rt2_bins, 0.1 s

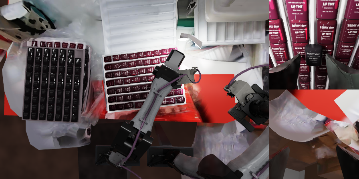R 228 -395 281, -2 1 -100, 73 -68 -2, 87. L 367 -85 131, 1 -23 -97, -99 -12 2, 45. Camera 295 -2 939, 4 6 -100, 0 -100 -6

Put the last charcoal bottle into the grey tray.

0 128 128 128 128 128 128 0 128 128 129 128 128 128 122
